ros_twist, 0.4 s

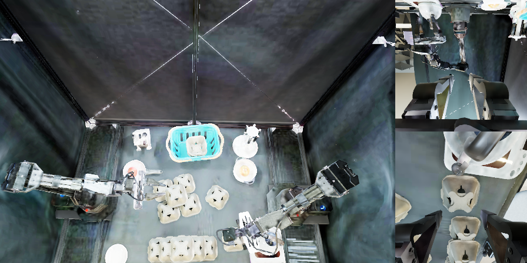R -155 -213 122, -9 16 -98, -98 -20 6, 60. L 2 120 259, 1 -100 0, 100 1 -1, 22. Camera -223 -3 1254, 44 -1 -90, 2 -100 2

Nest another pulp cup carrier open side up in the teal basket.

right_twist: {linear: {x: -0.014, y: 0.025, z: -0.130}, angular: {x: -0.33, y: -0.18, z: -0.09}}
right_gripper: {position: 0.061}
left_twist: {linear: {x: 0.000, y: 0.000, z: 0.000}, angular: {x: 0.00, y: 0.00, z: 0.00}}
left_gripper: {position: 0.022}
